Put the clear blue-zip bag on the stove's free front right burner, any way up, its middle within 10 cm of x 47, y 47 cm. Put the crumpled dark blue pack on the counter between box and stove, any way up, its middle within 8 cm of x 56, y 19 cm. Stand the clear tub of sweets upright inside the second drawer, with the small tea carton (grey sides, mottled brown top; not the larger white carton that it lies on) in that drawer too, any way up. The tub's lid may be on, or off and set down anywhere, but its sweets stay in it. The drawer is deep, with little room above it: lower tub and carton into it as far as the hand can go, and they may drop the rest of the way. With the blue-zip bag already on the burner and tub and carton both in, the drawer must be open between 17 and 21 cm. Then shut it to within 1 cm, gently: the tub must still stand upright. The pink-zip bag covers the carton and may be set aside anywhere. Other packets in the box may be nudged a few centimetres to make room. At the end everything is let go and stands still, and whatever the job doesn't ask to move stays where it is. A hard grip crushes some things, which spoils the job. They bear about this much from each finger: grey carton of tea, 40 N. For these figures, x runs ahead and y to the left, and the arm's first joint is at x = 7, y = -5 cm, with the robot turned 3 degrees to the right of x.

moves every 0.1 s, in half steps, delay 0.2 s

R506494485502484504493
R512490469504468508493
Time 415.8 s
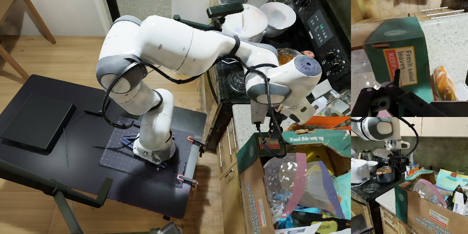C561 R594683339510600499515499599088e470594349

R517484456506454512494
R522480449507448515500
R528476451507446518500
R529476454507444518500
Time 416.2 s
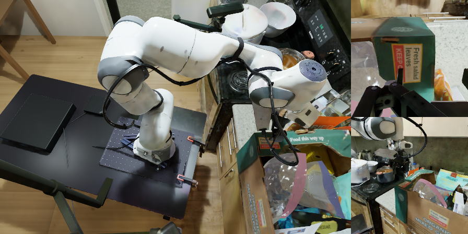C561 R595683336508600501504499600081e471594349

R530476455506444519500
R531476454506444519500
R531476451506444519500
R531476448504442518500
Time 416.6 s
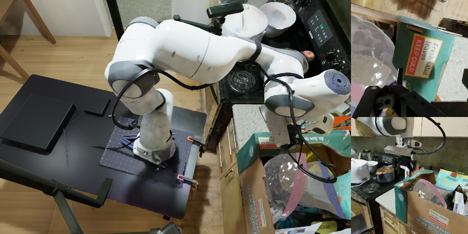C561 R597680328500600505475495597081e480593345

R532476446504442518500
R530474445504442518500
R531474444504442518500
R531474444504442518500
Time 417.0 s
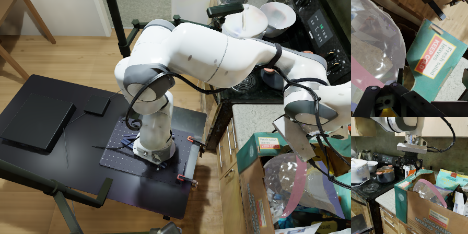C561 R600678321491599507450489586081e490593342

R531478444503444517500
R532480446503444517500
R533484448504444518500
R534488450504442518500
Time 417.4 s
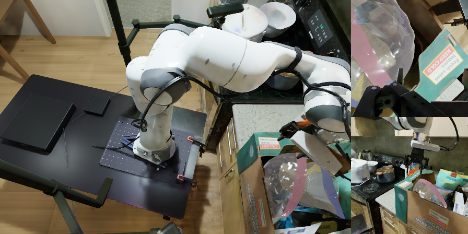C561 R603676314483598506429483568081e500595340

R537494450506444519500
R541500448506444519500
R547510450509448519500
R550516452511454518500
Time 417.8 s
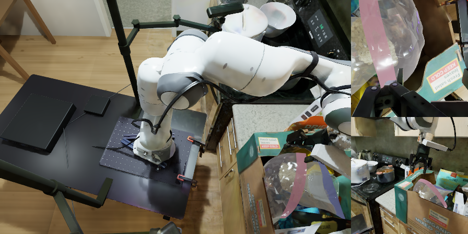C561 R607675308474597503414476546081e510598339

R545516459510462517500
R542516466508470516500
R536512474508476513500
R530506480506480512500
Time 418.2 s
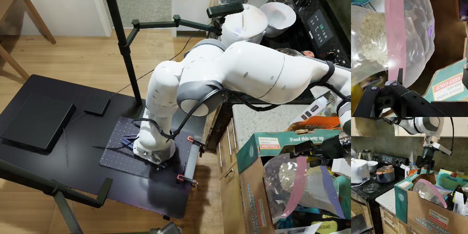C561 R613679303467594501409468525081e522602336

R526502482506482509500
R522500484504484508500
R519500484502486507500
R518500486502486507500
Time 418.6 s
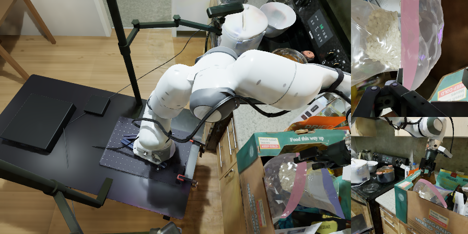C561 R616683301462593501408463515081e529607335

R517502487502486507500
R514498488504490505500
R510494490502494504500
R505490489
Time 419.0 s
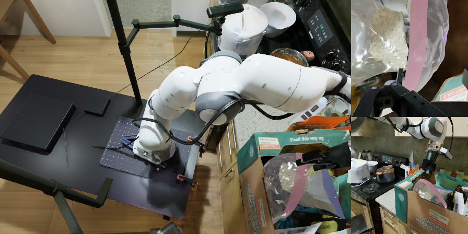C561 R618684301461592500409461510081e533609334

R503488492
R502488494
R502488494
R502490494
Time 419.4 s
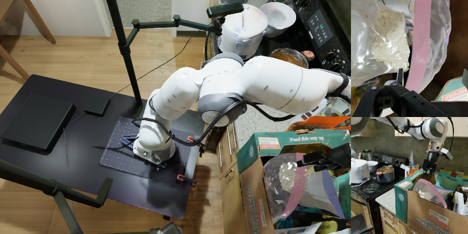C561 R619685300460592501409460508081e534611334

R502494494
R502498497
hold
hold
